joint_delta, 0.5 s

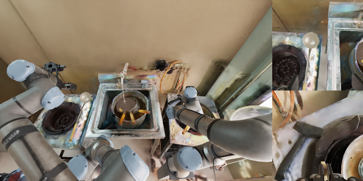R joints -83 -86 -141 -24 71 44, 445 -472 108, 36 -29 -89, -64 -77 -1, 9. L joints -44 -54 -110 -85 71 42, 376 375 428, 48 2 -88, 1 -100 -2, 88. Camera -112 -6 951, 65 -4 -76, -7 -100 -1

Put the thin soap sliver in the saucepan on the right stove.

R332544407573485477491 L500500500500500500501
